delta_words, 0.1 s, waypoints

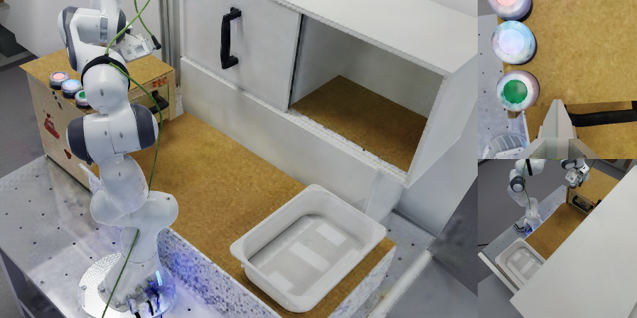R -413 961 1530, -19 97 18, 73 2 68, 0. Camera 1294, 3 65 76, 100 -5 0

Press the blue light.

R left 88 down 2 away 12 tipaway 1 cw 1 tipright 1
